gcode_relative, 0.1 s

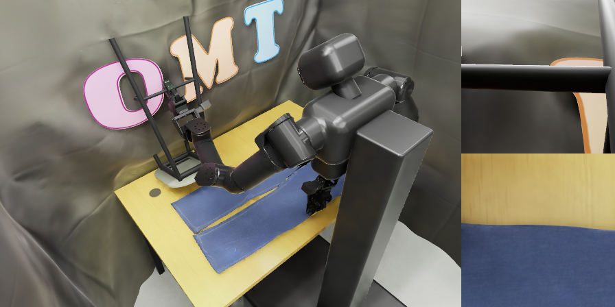R 88 -21 26, 4 40 -92, 100 -6 2, 10. L 682 253 517, 71 0 71, 71 0 -71, 14. Camera -491 762 1208, 62 -42 -66, -61 -79 -7

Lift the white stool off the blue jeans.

T1 G91 G1 X-5.8 Y-1.8 Z0.5 A0.3 B-0.2 C0.4 S0.0
T2 G91 G1 X0.0 Y0.0 Z0.0 A0.0 B0.0 C0.0 S0.0
